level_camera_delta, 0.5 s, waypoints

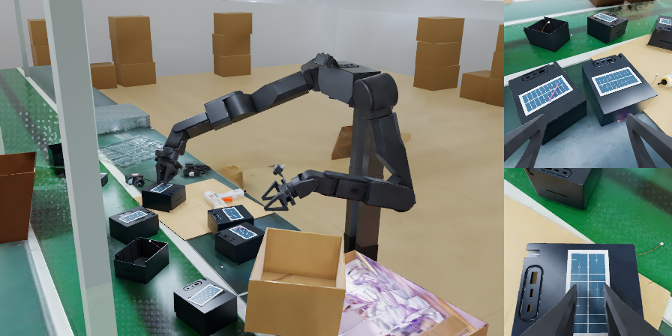R -359 766 1932, -28 75 -60, -92 -3 39, 27. L 49 723 1635, -89 45 -6, -7 0 100, 84. Camera 867, 0 34 94, 100 0 0

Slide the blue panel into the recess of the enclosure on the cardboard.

R498501501500501501501 L500500500500500500501
